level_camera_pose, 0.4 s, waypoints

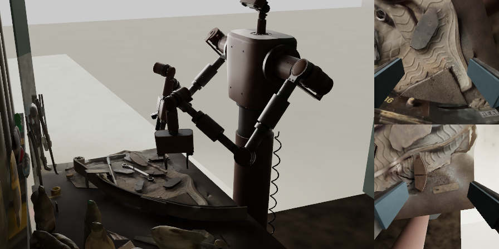R -132 748 1960, -20 98 -6, -26 1 97, 75. L -41 757 1595, 7 97 21, 100 -6 -3, 78. Camera 880, 0 34 94, 100 0 0
R467687740480598494474501597075 L490689649507597521600494497078

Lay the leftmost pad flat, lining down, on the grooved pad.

R467687741480598494475500597075 L486696661513597522588499452078
